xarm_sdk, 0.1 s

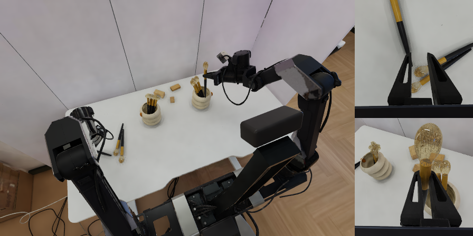R 479 -161 237, 73 56 -38, 52 -82 -22, 13. L 402 399 98, 33 17 -93, 65 -75 9, 24. Camera -44 193 802, 51 -21 -83, -37 -93 0
right.set_servo_cartesian([479.1, -160.6, 237.1, -149.8, -63.7, 4.7])
right.set_gripper_position(111)
left.set_servo_cartesian([401.9, 399.1, 97.9, 174.2, -21.0, 43.0])
left.set_gripper_position(207)

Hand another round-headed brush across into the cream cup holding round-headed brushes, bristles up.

right.set_servo_cartesian([493.6, -169.8, 240.7, -157.0, -66.2, 10.3])
right.set_gripper_position(0)
left.set_servo_cartesian([406.5, 417.4, 93.4, 176.3, -21.9, 47.2])
left.set_gripper_position(217)
